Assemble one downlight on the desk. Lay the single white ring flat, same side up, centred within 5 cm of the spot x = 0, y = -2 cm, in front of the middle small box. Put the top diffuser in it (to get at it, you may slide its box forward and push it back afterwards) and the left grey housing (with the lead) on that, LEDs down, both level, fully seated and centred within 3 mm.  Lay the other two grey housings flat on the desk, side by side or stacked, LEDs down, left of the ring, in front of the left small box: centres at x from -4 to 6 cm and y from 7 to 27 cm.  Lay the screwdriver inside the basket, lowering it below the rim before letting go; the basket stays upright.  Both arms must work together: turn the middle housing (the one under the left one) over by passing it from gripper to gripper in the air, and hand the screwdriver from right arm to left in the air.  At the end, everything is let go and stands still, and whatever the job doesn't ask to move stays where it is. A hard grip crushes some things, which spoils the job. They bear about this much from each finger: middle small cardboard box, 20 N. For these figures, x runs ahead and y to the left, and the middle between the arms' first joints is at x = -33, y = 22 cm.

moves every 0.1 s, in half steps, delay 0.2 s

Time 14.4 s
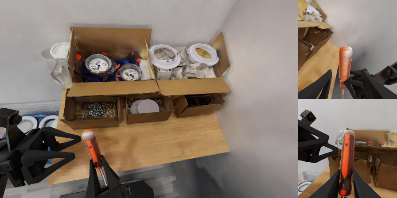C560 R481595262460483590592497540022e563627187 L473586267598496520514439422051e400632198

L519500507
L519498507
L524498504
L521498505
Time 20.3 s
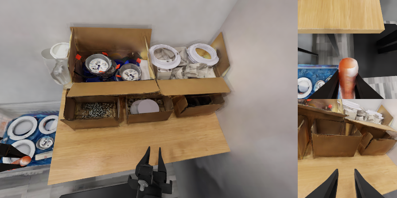C560 R519604273513530594597476494027e556628177 L420636261558581499509493401023e351596201

R539470545 L466522537511496506490e508510501
R538476543498496502500 L467526529509496506490e508510499
R536494550484492510500 L453546527514504516490
R557472572489494506500 L454548537516502513490
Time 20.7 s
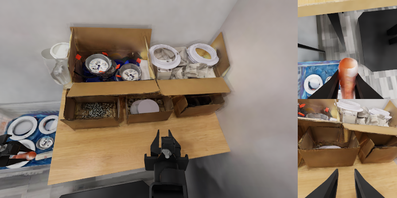C560 R523602282503538592599486503027e567625192 L415645266550586504502504400023e355602203

R546480554 L477524531510496502490
R547492550492500501500 L478526523508496501490e513516494
R540502555482492509500 L455542527516504513490e505506497
R565484577487496506500 L453542531518506513490
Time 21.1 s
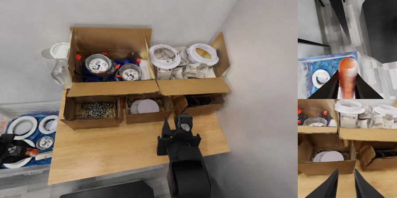C560 R527598291491545589599496512027e576619203 L410654271543590509496512401023e360607203

R556484556494502501500 L474512524513500506490
R539500524497508495500 L477522515511506510490
R517508505497504495500 L469548519514510514490e462450520
R514508504 L449558516513512522490e464446525
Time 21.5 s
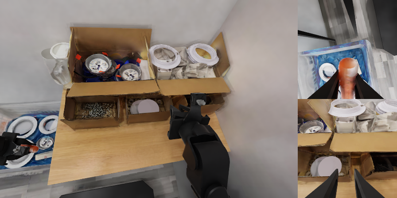C560 R534595301486549586599501515027e581615209 L406661277539590518492523403023e359605204

R514508504 L436556520514512525490
R514508502 L443558525515508521490
R512506502 L450558520513508522490
R510504502e514488498 L448560524513508520490
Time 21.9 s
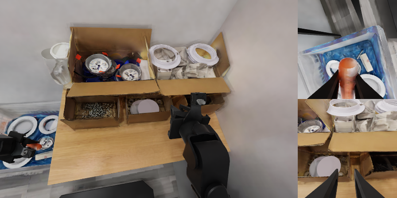C560 R534595301487549586599501514027e581614209 L399673281529592526479533408023e356600208

R508502501e514488498 L451560529513508518490
R502504498 L453560527511506518490
R496506497 L466564523508504513490
R494506497 L470568524504502511490
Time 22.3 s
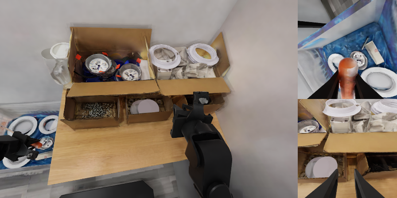C560 R536595301489549586599499513027e582613210 L392685286520592535468540414023e358601211

R496504499 L470572524504502511490
L470572524501498508490
L471570518497496506490
L471560516499496506490
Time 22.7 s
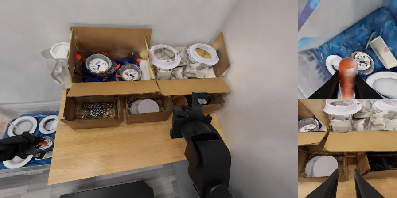C560 R536596301489550586599499513027e583613209 L391699290519591537464542417023e365605217

L471548514499496506490
L470538507499496506490
L473528506499496506490
L475522506499496506490
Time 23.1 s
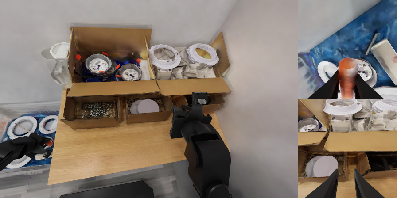C560 R536596301489550586599499513027e583613209 L390709292518591537464542417023e372608222

L479516507
L482512509
L482510509
L481510507
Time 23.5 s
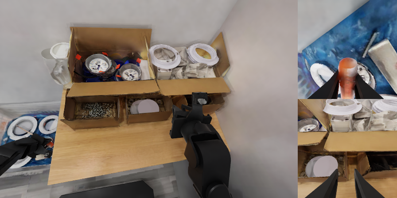C560 R536596301489550586599499513027e583613209 L389714292517591537465541416023e377610225

L481510507
L481508507
L481502507
L483496507
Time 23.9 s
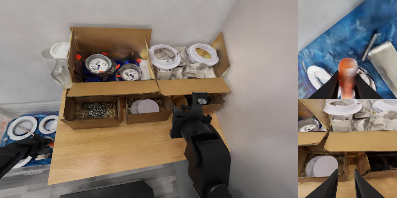C560 R536596301489550586599499513027e583613209 L389716292517591537465541416023e380611227

L483494507
L484492510
L482492509
L484492510
L485494506
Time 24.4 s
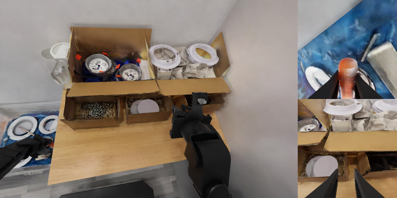C560 R536596301489550586599499513027e583613209 L389717292517591537465541416023e381611228

L489498502
L492500499
L494500499
hold
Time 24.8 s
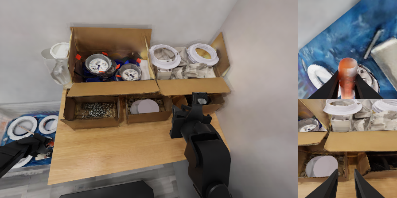C560 R536596301489550586599499513027e583613209 L388716293516591537464541416023e381610228

hold
R496506526498500500500 L498500500500500500528
R491514553494500499500 L498500500500500500528
R492516565490500500500 L498476500500500500524
